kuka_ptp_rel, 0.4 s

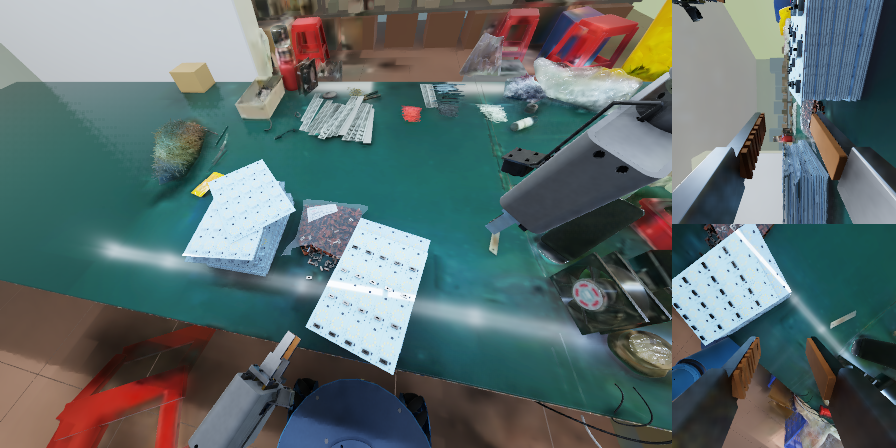R joints 64 70 -70 111 98 13, 494 -180 273, 13 12 -98, 65 -76 -1, 36. L joints 62 48 -113 105 67 -21, 335 123 98, 90 -44 0, 0 0 -100, 35. Base. Head 8 56. Camera 302 5 520, 55 13 -82, 11 -99 -8

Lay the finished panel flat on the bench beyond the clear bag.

L: PTP_REL {A1 0.91, A2 6.17, A3 4.09, A4 -0.03, A5 -0.26, A6 2.25}
L: GRIP(34.6)
